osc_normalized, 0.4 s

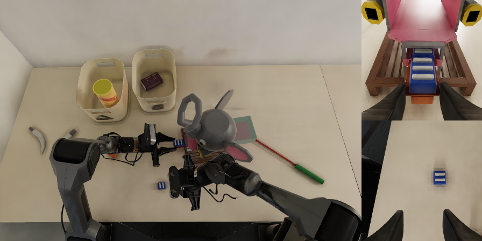R 145 20 144, -7 47 -88, 99 15 0, 37. L 314 52 69, 14 -92 -36, -99 -16 2, 33. Camera 21 8 915, 42 1 -91, 0 -100 -1

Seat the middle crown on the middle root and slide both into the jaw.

[0.000, 0.000, 0.000, 0.000, 0.000, 0.000, 0.21, 0.005, -0.039, 0.000, 0.000, 0.000, 0.000, 0.45]
